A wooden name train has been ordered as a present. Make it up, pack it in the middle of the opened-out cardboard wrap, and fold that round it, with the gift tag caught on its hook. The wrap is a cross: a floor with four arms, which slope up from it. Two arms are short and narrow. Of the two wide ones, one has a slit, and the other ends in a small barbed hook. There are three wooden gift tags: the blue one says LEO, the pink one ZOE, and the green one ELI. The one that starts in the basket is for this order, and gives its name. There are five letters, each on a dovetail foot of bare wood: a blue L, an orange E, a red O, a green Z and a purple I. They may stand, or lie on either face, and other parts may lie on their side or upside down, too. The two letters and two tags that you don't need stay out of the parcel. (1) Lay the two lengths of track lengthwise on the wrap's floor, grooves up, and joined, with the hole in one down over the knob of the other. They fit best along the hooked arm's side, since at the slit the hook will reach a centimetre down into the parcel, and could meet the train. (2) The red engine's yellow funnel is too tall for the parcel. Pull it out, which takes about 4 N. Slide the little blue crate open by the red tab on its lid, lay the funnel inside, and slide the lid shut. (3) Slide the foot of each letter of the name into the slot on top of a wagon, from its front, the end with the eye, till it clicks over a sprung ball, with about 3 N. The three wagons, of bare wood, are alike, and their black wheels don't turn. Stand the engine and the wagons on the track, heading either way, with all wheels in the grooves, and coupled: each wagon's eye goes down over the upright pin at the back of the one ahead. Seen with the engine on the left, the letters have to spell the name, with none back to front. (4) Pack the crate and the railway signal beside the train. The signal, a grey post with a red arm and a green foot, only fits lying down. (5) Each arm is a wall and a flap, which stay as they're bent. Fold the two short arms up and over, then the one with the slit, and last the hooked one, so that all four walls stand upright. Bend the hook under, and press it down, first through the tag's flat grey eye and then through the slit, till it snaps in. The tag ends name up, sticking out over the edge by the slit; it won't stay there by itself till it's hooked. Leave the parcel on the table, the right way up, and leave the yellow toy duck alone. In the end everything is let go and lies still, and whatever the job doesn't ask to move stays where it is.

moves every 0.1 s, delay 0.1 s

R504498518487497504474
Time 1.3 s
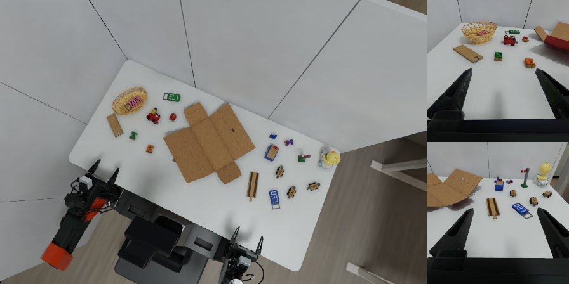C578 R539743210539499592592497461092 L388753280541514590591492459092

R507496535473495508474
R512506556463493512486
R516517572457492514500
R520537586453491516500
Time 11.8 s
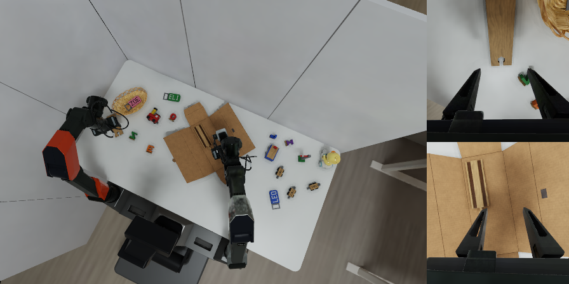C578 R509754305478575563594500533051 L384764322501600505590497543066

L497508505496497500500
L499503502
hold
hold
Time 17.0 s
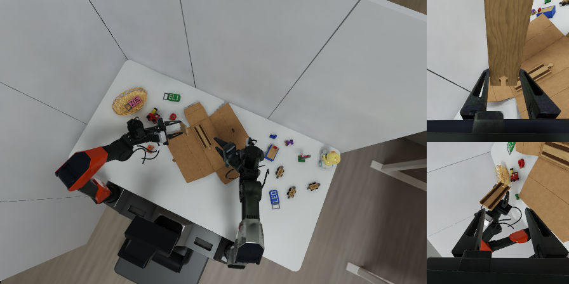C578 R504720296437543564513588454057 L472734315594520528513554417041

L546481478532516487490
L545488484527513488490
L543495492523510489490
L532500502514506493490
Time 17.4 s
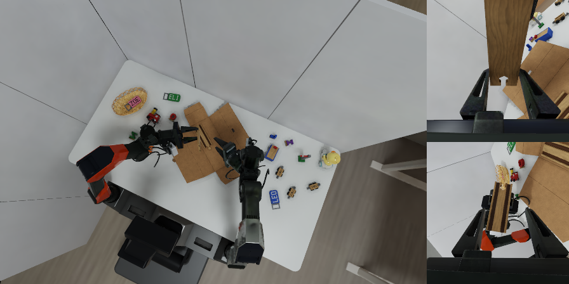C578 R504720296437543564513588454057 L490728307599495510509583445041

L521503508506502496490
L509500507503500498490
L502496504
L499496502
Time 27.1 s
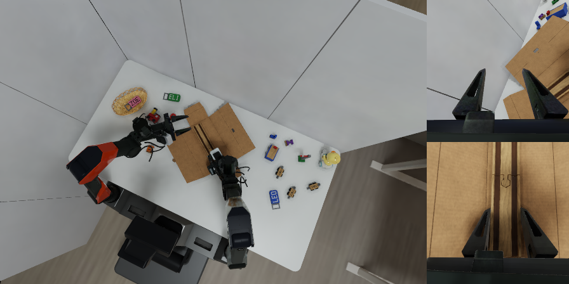C578 R501774292463567565587501549041 L478730320596509528513573433052

R503503498500501501510
R503501499499501500506
R502501499
R502501499
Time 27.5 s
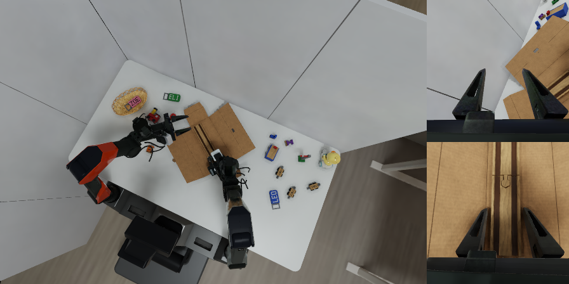C578 R502774291462565566587502548051 L478730320595509528513573433052

R502501499
R502501500
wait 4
R504488495
R507475491501500500500
R525465490505507499500
R540456493509515499500
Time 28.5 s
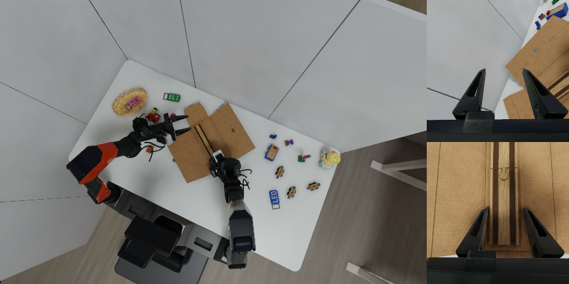C578 R505772289464567565588503547051 L478730320595509528513573433052

R557462496511524499513
R566469499513528499513
R570481499512530499507
R572491498509531500500
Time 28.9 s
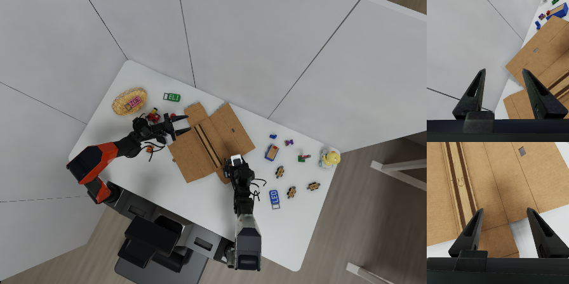C578 R527761288490559580599497515063 L478730320595509528513573433052

R571499498507530500500
R570504498506530500500
R562510499504526501500
R554513500503522501500
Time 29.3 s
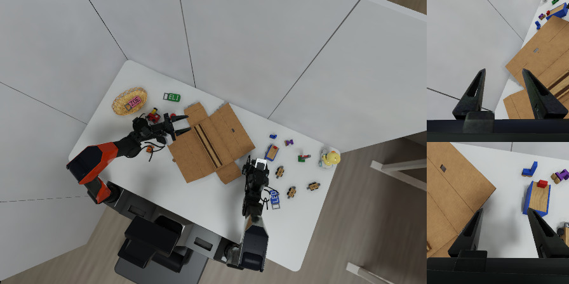C578 R554759287525550583596498473063 L478730320595509528513573433052

R538513501501516501500
R524511502501510501500
R510506503501505500500
R503502502
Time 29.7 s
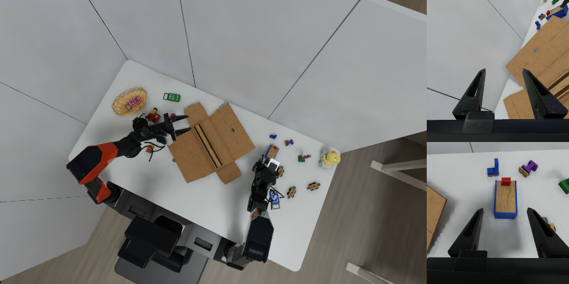C578 R568764287540550577589500454063 L478730320595509528513573433052

R499499503
R499497503
R499497503
R499497503
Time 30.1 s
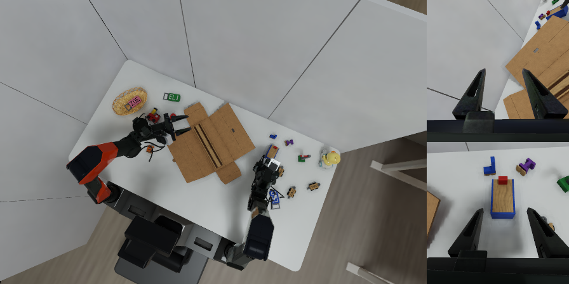C578 R569765287541550576588499452063 L478730320595509528513573433052

R499497502
R499498501
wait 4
R500509503500499501500
R501518505
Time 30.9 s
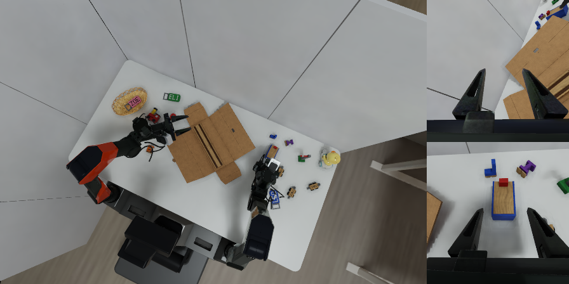C578 R569764287541549577588500453063 L478730320595509528513573433052

R503524507
R504525507497500501500
R504520505
R504514504
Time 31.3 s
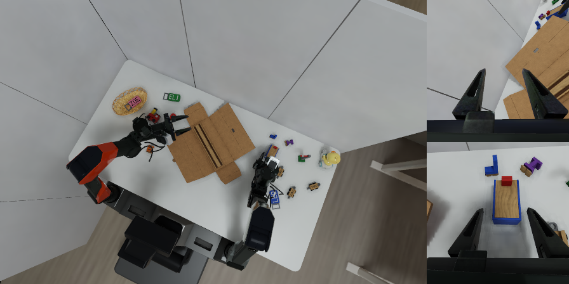C578 R569769290541549577588500453063 L478730320595509528513573433052

R503509501499500500485
R502505500499500500485
R502503499499500500492
R502502499
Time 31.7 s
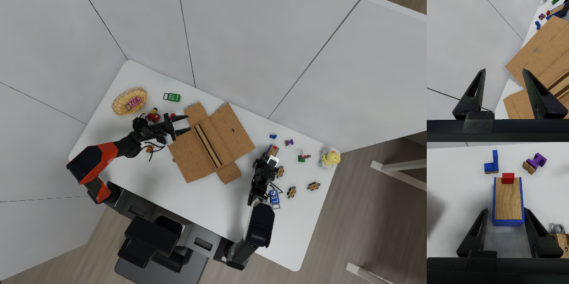C578 R570772291540549577588500453049 L478730320595509528513573433052

R502501499
R502501499
R502501499500500500479
R501501499499500500479
R500501499499500500488
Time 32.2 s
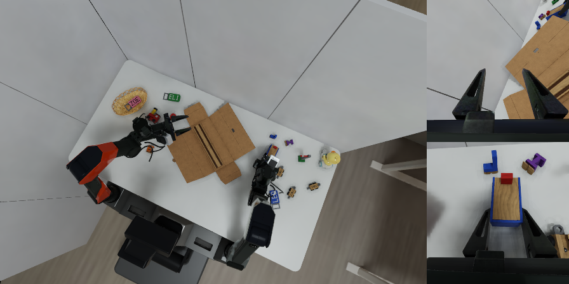C578 R570772291540549577588501453040 L478730320595509528513573433052

R500501500500500500489
R500501499500500500489
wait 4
R499488496
R497475493
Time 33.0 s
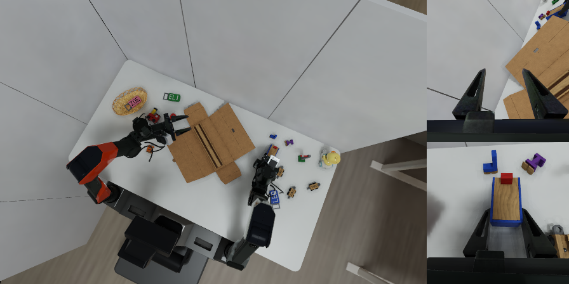C578 R570772291540549577589500453040 L478730320595509528513573433052

R482456499503494499490
R469437510509488497490
R450437524512480496490
R439447530512475497490
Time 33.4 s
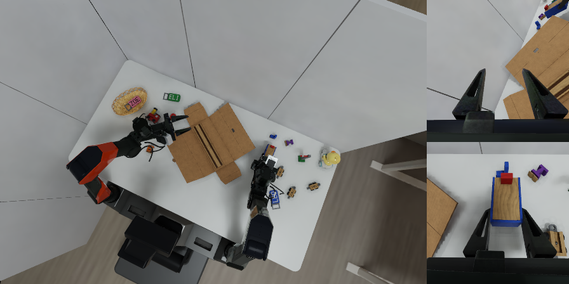C578 R563760291533548581593500463040 L478730320595509528513573433052

R431467533508473498490
R430482534504472498490
R428496535501471498490
R429506535500472499490
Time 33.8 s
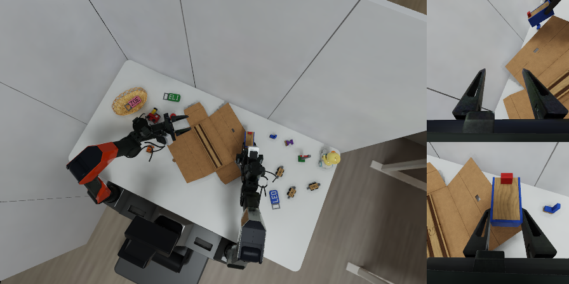C578 R538748304501539592600498499040 L478730320595509528513573433052

R431520533497473500490 L509512504486496501472
R433531532495474499490 L517524507471491503472
R442540528493478499490 L522530508467489505483
R450545523492482500490 L522530509468488505500
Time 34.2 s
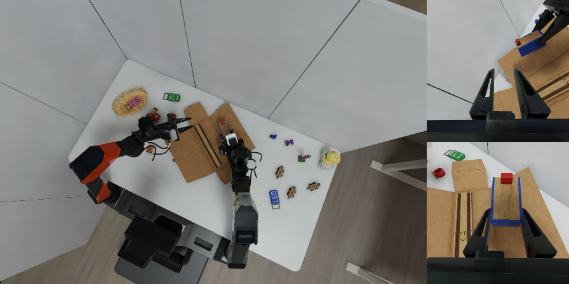C578 R513753315469541586594497535040 L482736322592519533519553417026

R466540514492488501490 L522529511470485504500
R477531508494492500490 L522529511471484504500
R488518504497496500490 L520527509475486504500
R493505502 L517522508480487504500
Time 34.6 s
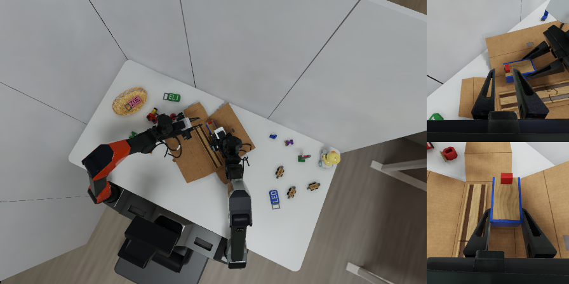C578 R502766320457549576587501549040 L489748326582540540537515408024

R496498501 L512515506487491503500
R496496501 L508510504492494502500
R496496501 L503505503496497501500
R496496501 L502502501
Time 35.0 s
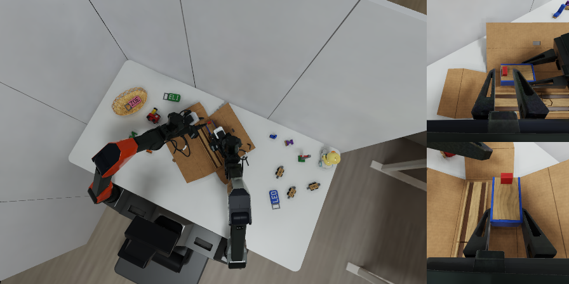C578 R501768320457550575587501549040 L493753328576550541548500412024

R497496501
R498497501
R499498501
hold
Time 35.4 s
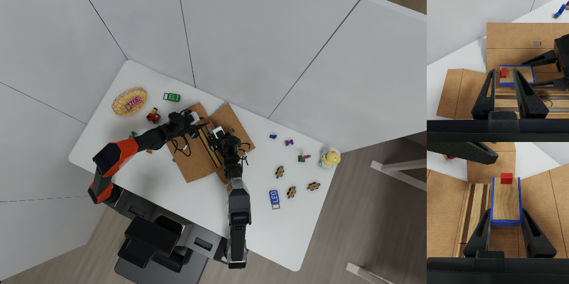C578 R501767320456549576587501550040 L494754329576551541548500412024

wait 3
R499507501
R498514502499501500490
R498517501
R499520499
R501516499
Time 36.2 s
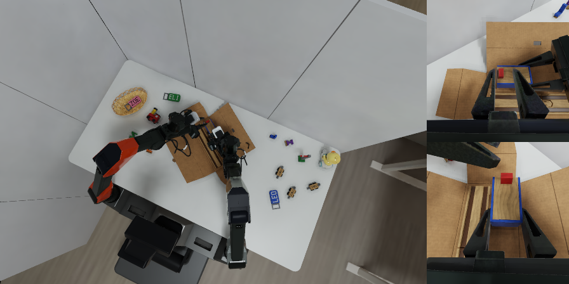C578 R500769321456548576587500550040 L494754329576551541548500412024

R501512499
R501508499
R502505499
R502504499
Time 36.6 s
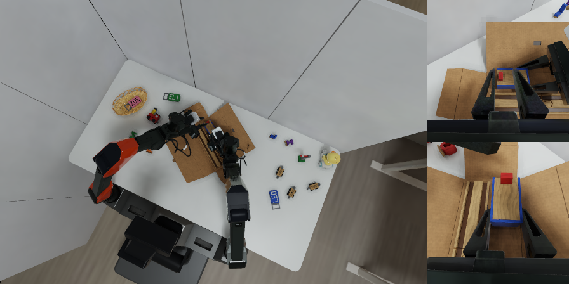C578 R500771321456548576587501550040 L494754329576551541548500412024

R501504499
R501503499
R501502499
R501502499
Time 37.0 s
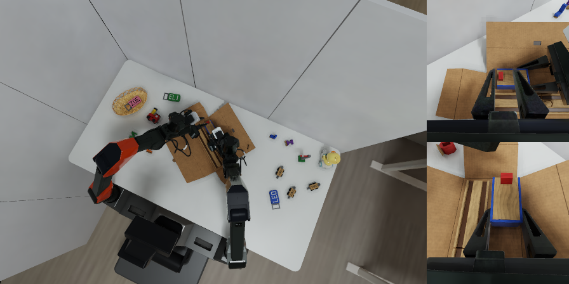C578 R500771321456548576587501550040 L494754329576551541548500412024

R501502499
hold
L498511502501499500500
L496522503502499501500
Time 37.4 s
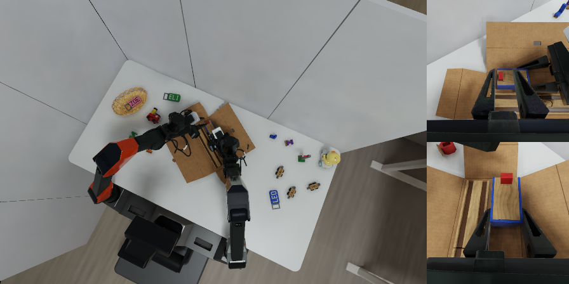C578 R500771321456548576587501550040 L494754329576550542548500412024

L494531503
L495532503501499503500
L502522506
L510515507
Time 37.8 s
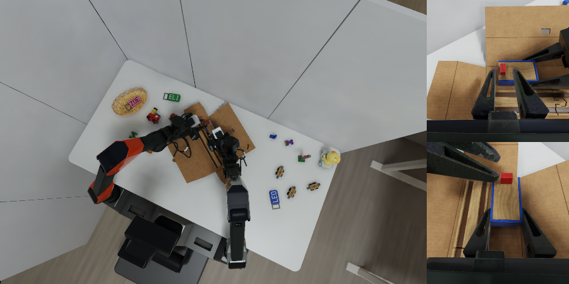C578 R500771321456548576587501550040 L493763329575551542548502412024

L511508507
L508505505
L503502503
hold
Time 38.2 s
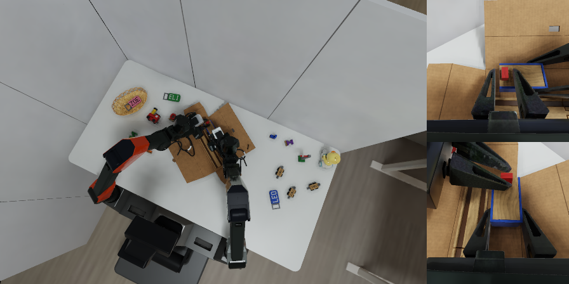C578 R500771321456548576587501550040 L496767331574551543549503413024

hold
hold
L500499501500500500476
L500500501500500500476
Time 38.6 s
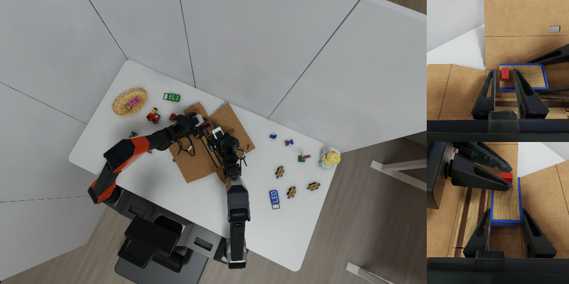C578 R500771321456548576587501550040 L497767331574551543549503413011

L500500501500500499489
L500500501500500499492
L500500500500500500492
L500499500500500500492
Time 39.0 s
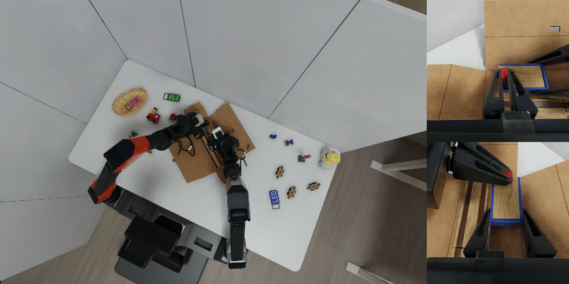C578 R500771321456548576587501549040 L497767331574551543549503413008

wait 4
L495500508
L491500516
L487500523
L487500522
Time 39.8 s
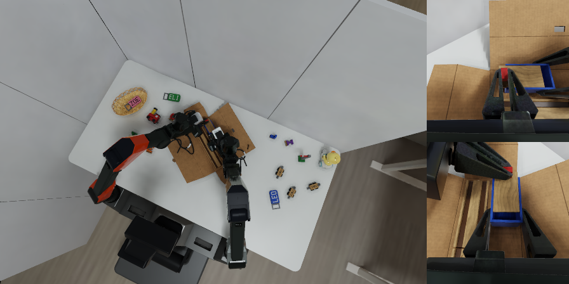C578 R500771321456548576587501549040 L495767334575551543548502412008

L488500521
L488501521
L490501517
L493501513
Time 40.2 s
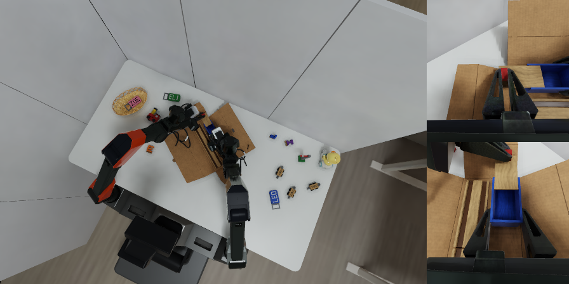C578 R500771321456548576587501549040 L491767341575551543548502412008

L496501507
L497501505
L498501503
L498501503
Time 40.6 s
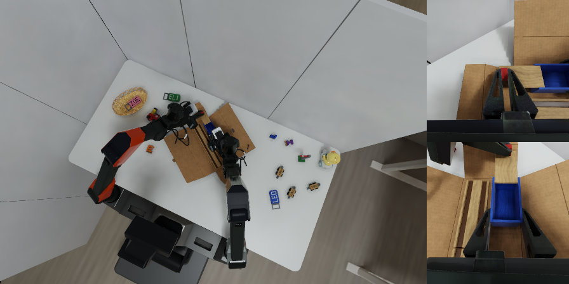C578 R500771321456548576587501549040 L490767343575551543548502413008

L498501503
L498501503
L499501502
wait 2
R500500500500500500514 L500501500500500500514
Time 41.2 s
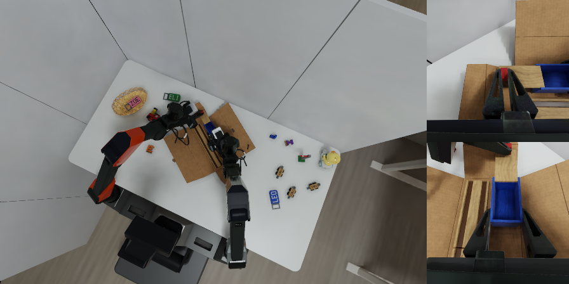C578 R500771321456548576587501549040 L490767344575551543548502413008

R500500500500500500510 L500501500500500500513
R500499501501500500506 L500501500500500500509
R500495503
R500495502 L501498498
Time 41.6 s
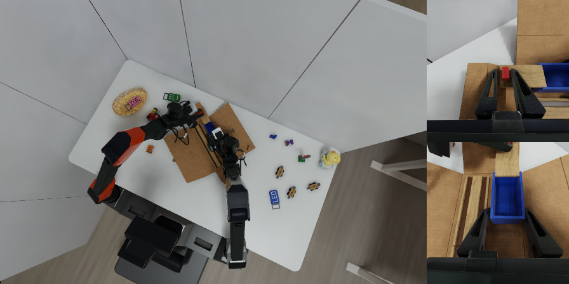C578 R500773321457550575587501549050 L489768344574551543549502413020

R500496502 L501498499
R500497501
R500497501
R500498501
hold
R504491496 L492486495
R508481491 L485473490
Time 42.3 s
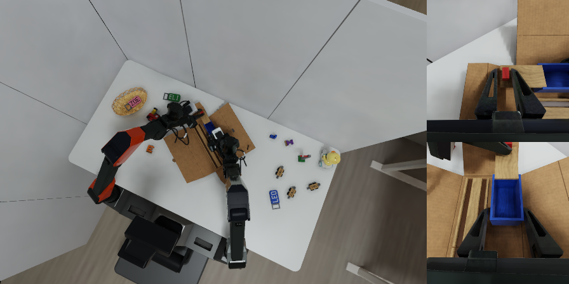C578 R500772321457549576587501549050 L489767344574552543549502413020

R510475488 L466468491496494503500
R510472488 L451472495491489507500
R522468483500505499500 L439487499486485513540
R535465478498510498500 L436495502485483515540
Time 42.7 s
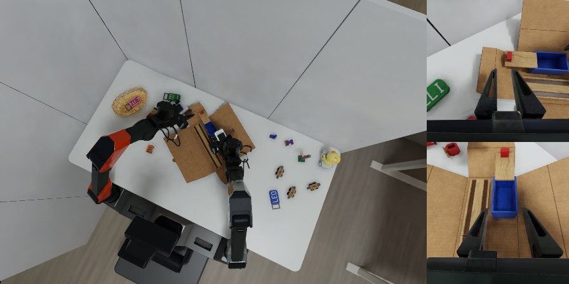C578 R503766316457550575587502549050 L475759340566561544557498418027

R538464478498512497500 L435503502483482517535
R534465480500511498500 L435509502481482518516
R523475485500508499500 L438510502480483518506
R515484488500506499500 L440511502479484518500
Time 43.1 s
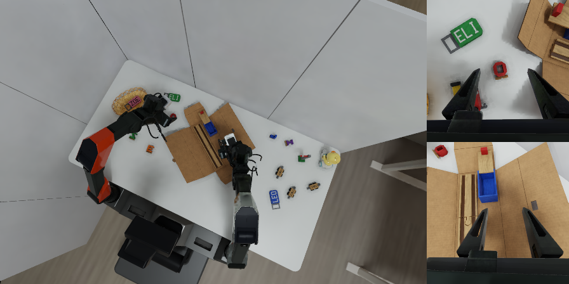C578 R515756309469554578593500537050 L449761340537585537576496435068

R507491493 L449511502481487516500
R503497496 L458509503484489514500
R502500498 L473505502490493509500
R502501499 L483504502494496506500
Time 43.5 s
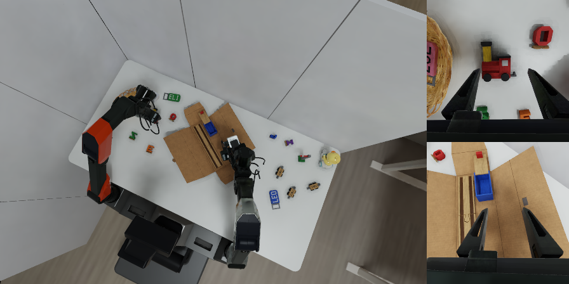C578 R518753307472553580594499533050 L430764339513597519586499449068

L491502500497498503500
L496501501
hold
hold
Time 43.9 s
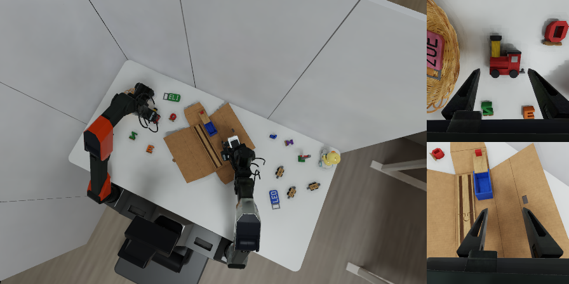C578 R518753307473554580594500533049 L427765340509598515587500451068

hold
L501510498500501500500
L504519496500502499500
L503523496
L502522498498501501500
L502516499
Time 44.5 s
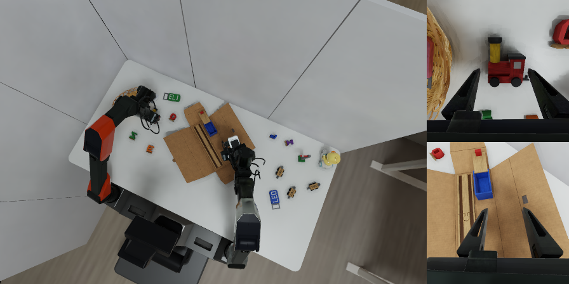C578 R518753307473554580594500533050 L427772340509598515587500451068

L502512500
L501507499500501500492
L501503499500501499492
L501501498500500499495
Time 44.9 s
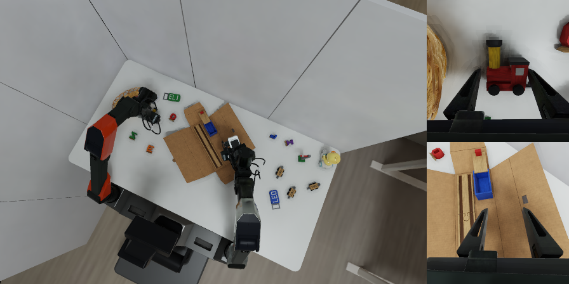C578 R518753307473554580594500533050 L427775340509599515587500450063

L502500499
L502499499
hold
L501499499500501500478
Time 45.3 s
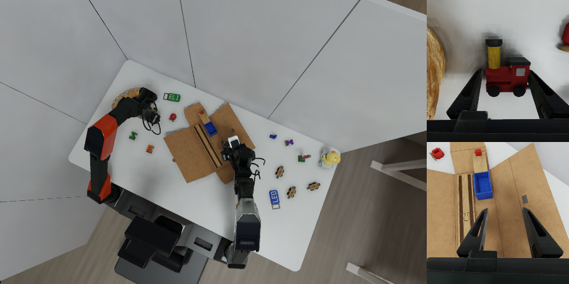C578 R518753307473554580594500533049 L427776340508599515587500450061

L501499499500501500478
L501499499500500500488
L501499500500500500488
L500499500500500500488
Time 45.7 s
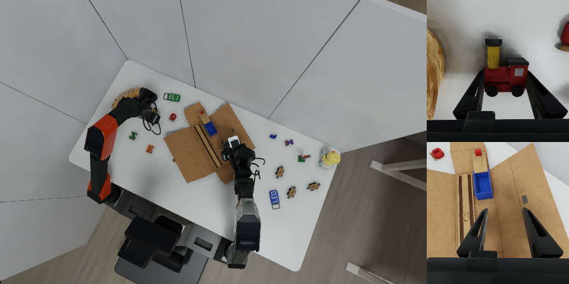C578 R518753307473554580594500533050 L427776339509599514587500450051

hold
hold
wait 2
R497472508506505512487 L500488499
R495444517512509524487 L501475499
